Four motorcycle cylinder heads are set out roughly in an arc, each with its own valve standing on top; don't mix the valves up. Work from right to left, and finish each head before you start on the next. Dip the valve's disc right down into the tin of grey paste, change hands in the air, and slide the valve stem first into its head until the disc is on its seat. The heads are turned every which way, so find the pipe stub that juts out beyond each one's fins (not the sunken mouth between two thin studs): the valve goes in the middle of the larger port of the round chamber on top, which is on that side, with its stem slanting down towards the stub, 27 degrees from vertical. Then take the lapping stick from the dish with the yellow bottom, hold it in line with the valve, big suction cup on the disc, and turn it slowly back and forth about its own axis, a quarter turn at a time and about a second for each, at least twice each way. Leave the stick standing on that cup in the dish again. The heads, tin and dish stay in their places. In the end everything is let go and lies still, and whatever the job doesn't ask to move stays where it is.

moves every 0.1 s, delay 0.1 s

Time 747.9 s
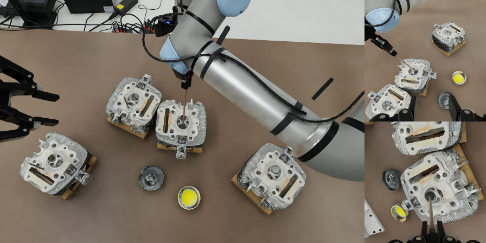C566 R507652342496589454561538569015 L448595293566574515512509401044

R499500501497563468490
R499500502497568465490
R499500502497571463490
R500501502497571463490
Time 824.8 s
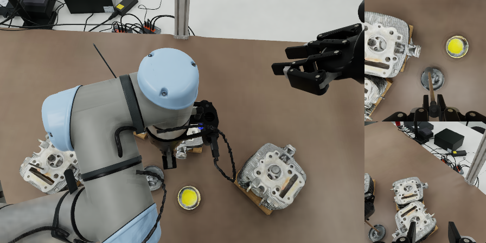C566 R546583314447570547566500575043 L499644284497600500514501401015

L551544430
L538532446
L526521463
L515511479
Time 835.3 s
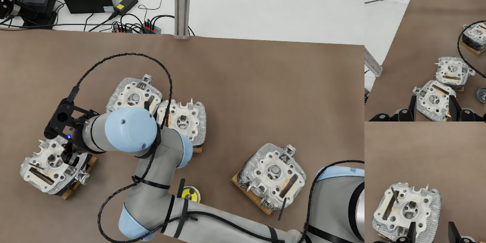C566 R425650296433571520528499596043 L433583344566574515512510401045

R445517453500494501500
R462511466500496501500
R476506479
R487502488
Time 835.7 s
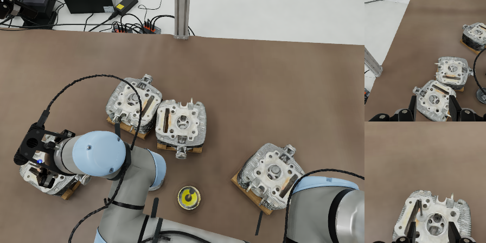C566 R413654285432571516523500597043 L433584344566574515512510401045

R493500494
R496499497
R497499498
R498499499
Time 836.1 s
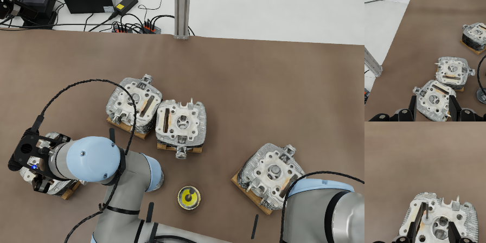C566 R411654284431571516523500597043 L433584344566574515512510401045

hold
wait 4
R497504501
R487513503
R474526505
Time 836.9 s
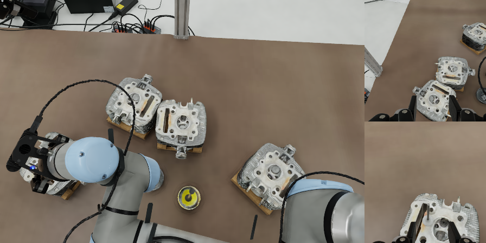C566 R411655284431571516523500597043 L433584344566574515512509401045

R462537507
R457544507
R458543506
R467536504
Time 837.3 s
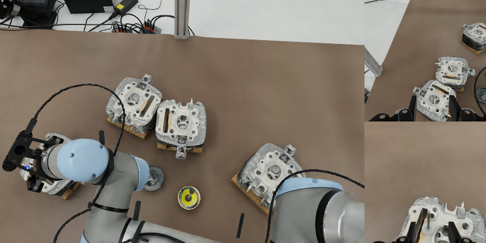C566 R402663286431571516523500597043 L433584344566574515512509401045

R478524502
R487514501
R493507500
R497504500
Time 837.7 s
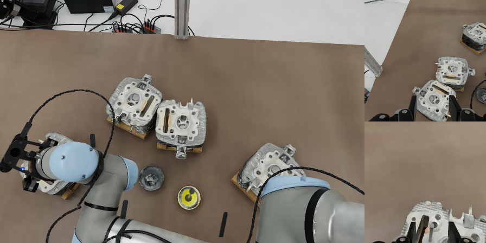C566 R397669286431571516523500597043 L433584344566574515512509401045

R498502500
hold
hold
hold
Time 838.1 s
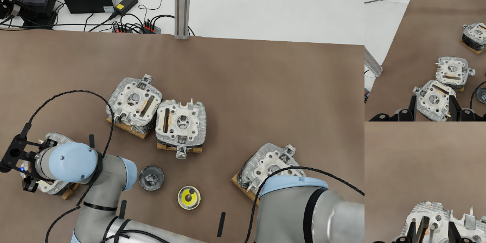C566 R396670286431571516523500597043 L433584344566574515512509401045

hold
hold
R500499500500500500460
R500499500500500500460
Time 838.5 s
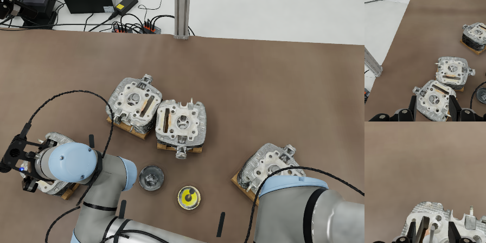C566 R396670286431571516523500597043 L433584344566574515512509401045

R500499500500500500460
hold
R500499500500500500472
R501500500500500500486
